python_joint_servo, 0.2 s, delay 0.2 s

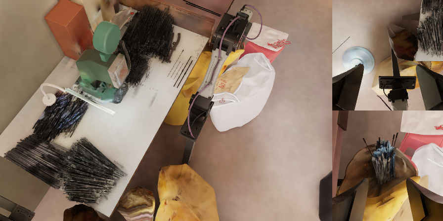R joints -89 128 68 28 -4 4, 22 -857 1, 9 -85 -52, -99 -4 -10, 62. L joints 12 85 110 -87 6 11, 272 356 321, 47 0 -88, 0 -100 0, 87. Camera -101 194 1121, 19 -39 -90, -89 -45 0
right.servo_j([-1.561, 2.240, 1.194, 0.497, -0.077, 0.068])
right.gripper.move(0.062)
left.servo_j([0.209, 1.483, 1.921, -1.525, 0.100, 0.186])
left.gripper.move(0.087)

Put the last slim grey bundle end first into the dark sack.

right.servo_j([-1.588, 2.008, 1.085, 0.386, -0.141, 0.050])
right.gripper.move(0.063)
